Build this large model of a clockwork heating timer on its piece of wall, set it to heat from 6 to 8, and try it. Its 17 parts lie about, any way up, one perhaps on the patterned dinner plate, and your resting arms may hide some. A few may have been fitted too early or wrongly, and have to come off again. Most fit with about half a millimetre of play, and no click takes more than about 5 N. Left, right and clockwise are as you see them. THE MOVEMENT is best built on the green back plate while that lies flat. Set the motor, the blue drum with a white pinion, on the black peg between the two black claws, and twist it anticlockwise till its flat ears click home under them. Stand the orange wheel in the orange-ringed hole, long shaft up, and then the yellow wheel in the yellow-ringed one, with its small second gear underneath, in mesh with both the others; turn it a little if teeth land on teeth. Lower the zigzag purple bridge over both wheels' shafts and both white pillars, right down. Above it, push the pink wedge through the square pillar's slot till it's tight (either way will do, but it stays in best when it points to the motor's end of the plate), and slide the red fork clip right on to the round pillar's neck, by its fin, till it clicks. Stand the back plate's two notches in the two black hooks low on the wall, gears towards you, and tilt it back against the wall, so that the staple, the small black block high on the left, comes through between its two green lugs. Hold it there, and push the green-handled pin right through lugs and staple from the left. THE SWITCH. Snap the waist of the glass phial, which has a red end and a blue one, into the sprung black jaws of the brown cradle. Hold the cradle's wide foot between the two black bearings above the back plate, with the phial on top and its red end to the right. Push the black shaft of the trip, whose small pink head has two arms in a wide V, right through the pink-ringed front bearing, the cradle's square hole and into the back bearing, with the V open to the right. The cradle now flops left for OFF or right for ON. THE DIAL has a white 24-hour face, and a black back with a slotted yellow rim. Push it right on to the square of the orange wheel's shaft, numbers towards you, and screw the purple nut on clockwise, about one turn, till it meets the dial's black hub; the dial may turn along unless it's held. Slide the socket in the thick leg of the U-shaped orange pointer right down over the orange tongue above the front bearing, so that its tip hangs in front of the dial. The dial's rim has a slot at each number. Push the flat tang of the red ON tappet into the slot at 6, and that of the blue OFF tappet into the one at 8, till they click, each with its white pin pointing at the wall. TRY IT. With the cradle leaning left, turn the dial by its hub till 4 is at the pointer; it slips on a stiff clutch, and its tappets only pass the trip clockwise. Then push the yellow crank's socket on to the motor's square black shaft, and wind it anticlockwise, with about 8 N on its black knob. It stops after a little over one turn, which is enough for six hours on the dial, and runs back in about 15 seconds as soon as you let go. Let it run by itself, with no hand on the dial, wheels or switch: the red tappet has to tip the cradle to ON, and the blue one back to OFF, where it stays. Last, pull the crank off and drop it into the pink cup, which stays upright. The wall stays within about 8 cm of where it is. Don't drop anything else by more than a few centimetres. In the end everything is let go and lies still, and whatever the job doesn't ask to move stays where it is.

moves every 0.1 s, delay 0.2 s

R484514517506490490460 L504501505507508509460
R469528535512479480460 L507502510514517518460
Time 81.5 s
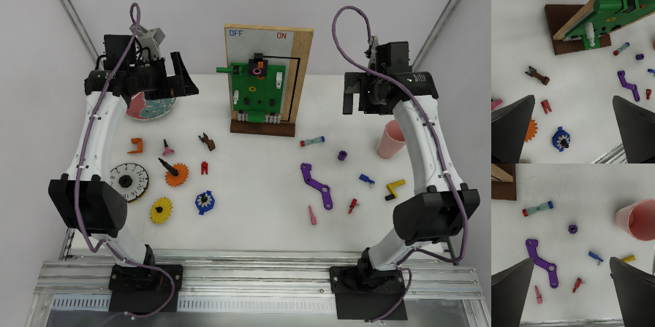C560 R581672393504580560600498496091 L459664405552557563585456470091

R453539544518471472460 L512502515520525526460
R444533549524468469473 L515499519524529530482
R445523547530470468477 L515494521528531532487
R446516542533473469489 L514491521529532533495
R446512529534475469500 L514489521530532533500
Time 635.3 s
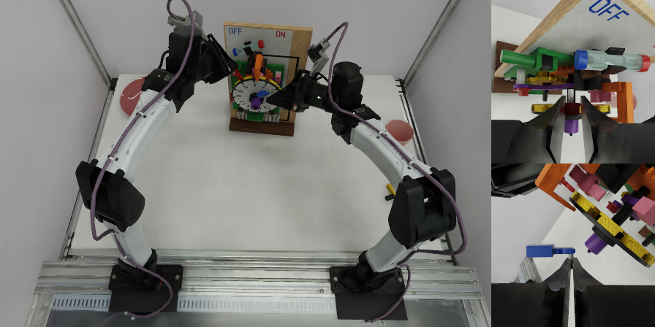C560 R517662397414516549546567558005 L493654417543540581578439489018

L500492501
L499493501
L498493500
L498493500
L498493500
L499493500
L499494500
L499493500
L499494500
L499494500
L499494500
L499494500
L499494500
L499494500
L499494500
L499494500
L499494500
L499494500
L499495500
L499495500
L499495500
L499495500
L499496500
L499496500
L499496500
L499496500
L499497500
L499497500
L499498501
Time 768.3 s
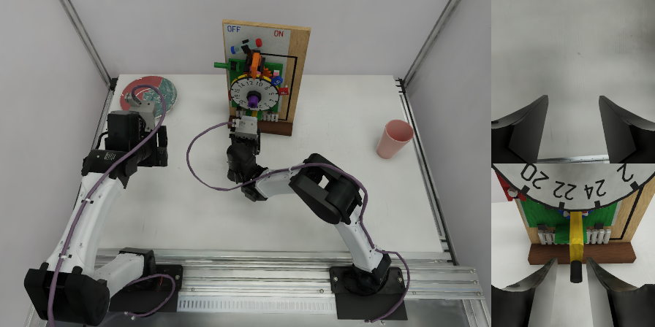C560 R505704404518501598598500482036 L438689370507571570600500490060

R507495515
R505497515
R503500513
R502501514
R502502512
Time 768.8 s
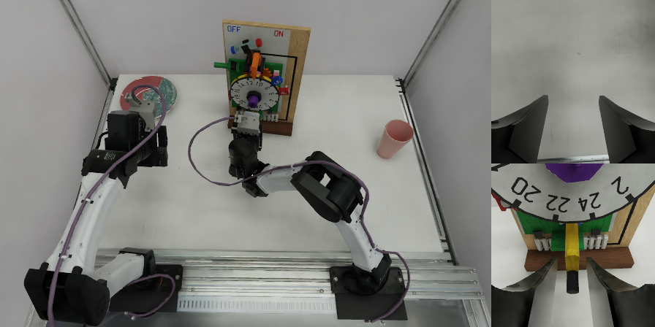C560 R506702407519501598598501481036 L438689370507571570600500490060

R503504513
R503504513
R503503511
R503503509
R502503506499498499464
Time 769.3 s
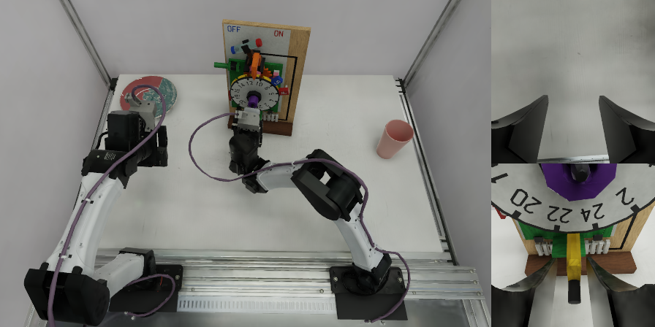C560 R507702410519501598598501481036 L438689370507571570600500490060

R501503505499498499464
R502502505499498499477
R501502505499497500485
R501502505499497500485
R500502505499497500485
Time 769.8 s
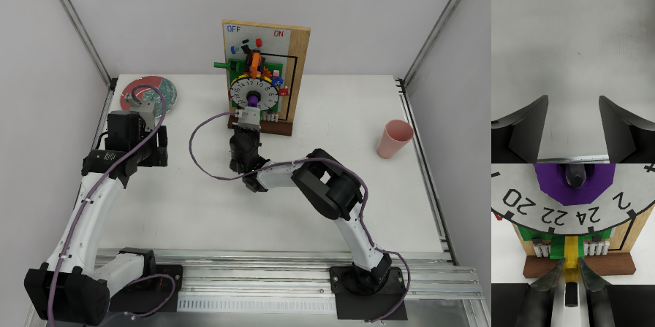C560 R507703411519501598598501481015 L438689370507571570600500490060

R501502505
R500502505
R500503505
R501503505
R500503505
R500502505
R500502505
R500502505
R500503501
R499503497
R499503497
R499503493
R498503490
R498503490
R498503486
R499503484
R499503484
R499503481
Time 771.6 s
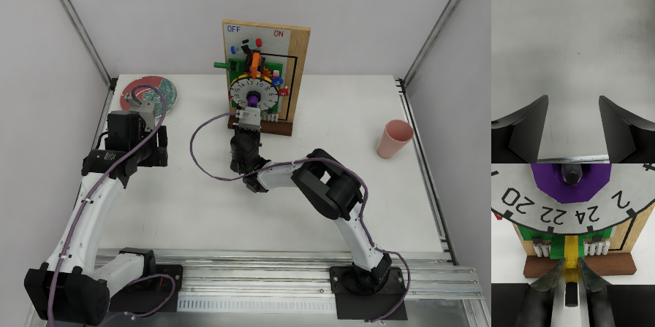C560 R507703410518501598598501482015 L438689370507571570600500490060

R497503477
R497503478
R497503475
R496503473
R496503472
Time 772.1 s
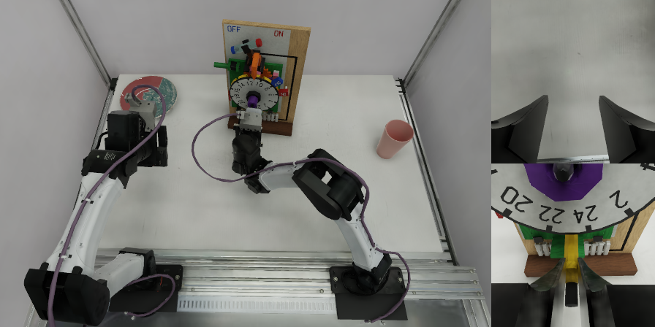C560 R507703410517500599599502483015 L438689370507571570600500490060

R495503470
R495503470
R497501475
R499498481
R500495485
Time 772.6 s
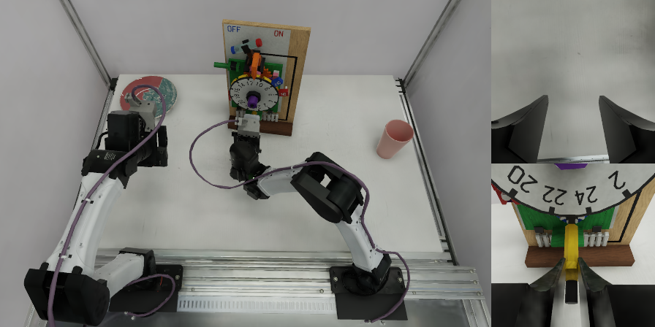C560 R506705404517502599599499483016 L438689370507571570600500490060

R502491489
R503489490501502503490
R503489490502502503490
R503489491502502503490
R502488492502502503490
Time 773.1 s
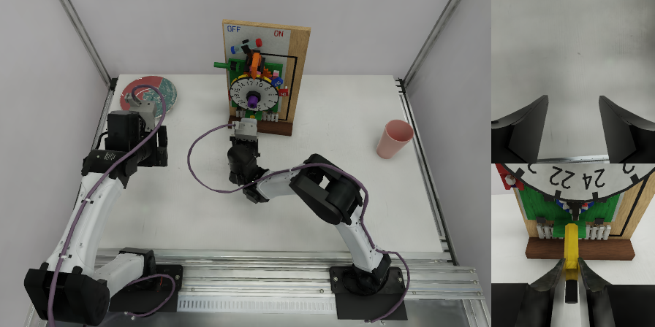C560 R505706403516503599599497485015 L438689370507571570600500490060

R502487495502502504490
R502489497502502503490
R502495499
R501502500
R500505500
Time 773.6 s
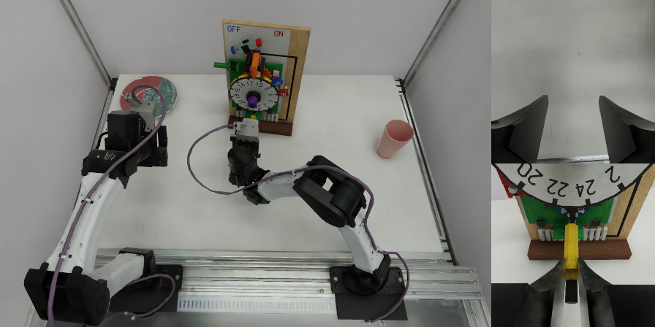C560 R505703401517502599599500483015 L438689370507571570600500490060

R499505500
R499504500
R499504501
R499504501
R499504501
R499504501
R499504500
R499504500
R499504500
R499504500
R499504501
R499504500
R499503500
hold
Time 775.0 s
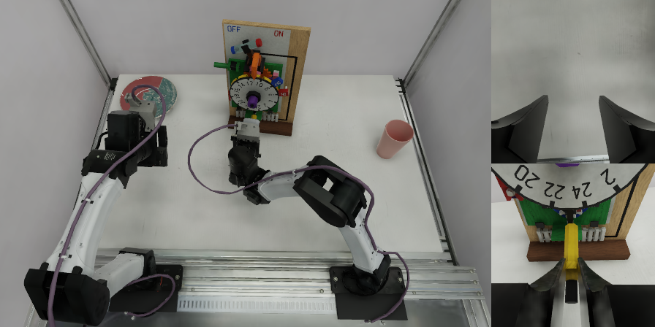C560 R506703401518502598598501482015 L438689370507571570600500490060

hold
hold
R511496491495496495490
R522493482490492490490
R533488477485489485490
R537472478485488487490
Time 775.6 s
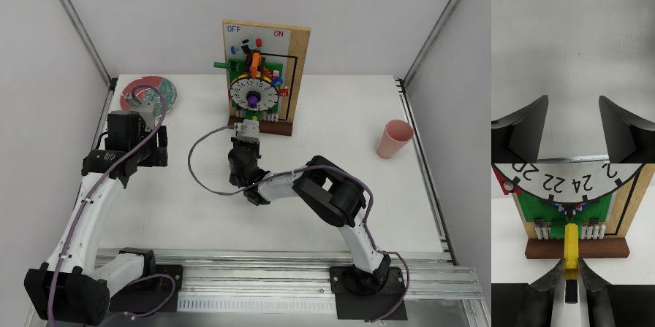C560 R507706399517504599599496484015 L438689370507571570600500490060

R539468486485488488490
R545479490483488485490
R537495496485492486490
R538502496483491484490
R538502495482490483490
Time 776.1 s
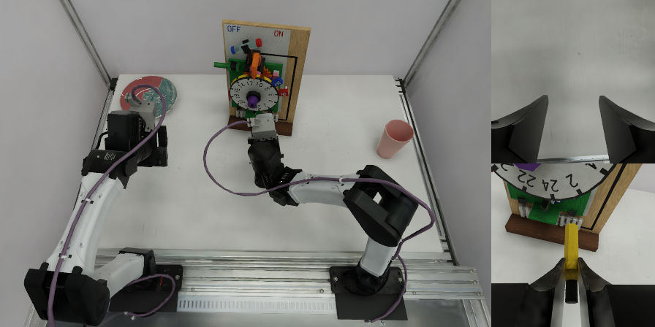C560 R521696392503520598598478501015 L438689370507571570600500490060

R534500495485491486490
R541491496486492486490
R542489495486490485490
R535493495487491487490
R539489496487491487490
